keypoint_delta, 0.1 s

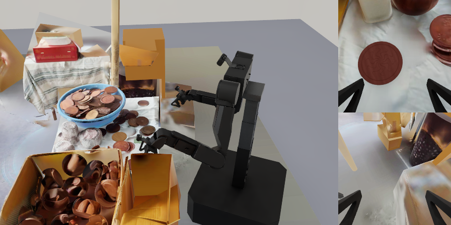R 46 1345 2134, -73 54 42, 41 -15 90, 99. L -149 1192 1330, -66 74 -7, -12 -1 99, 98. Base. Camera 1229, 0 56 83, 100 0 0

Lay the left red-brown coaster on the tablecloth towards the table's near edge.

R500500500500500500500500500 L479482481497493512484490502 B500500500
